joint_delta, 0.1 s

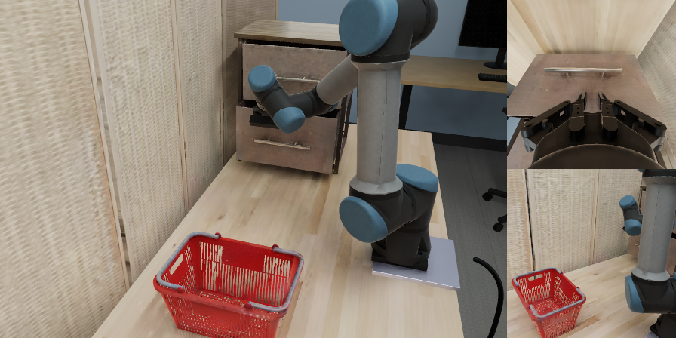R joints -215 -82 127 -164 -125 -136, 426 -308 216, 1 -70 -71, 100 2 0, 24. Camera 95 1011 752, 26 -85 -46, -95 -30 0

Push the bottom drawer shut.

R450530471470525449501
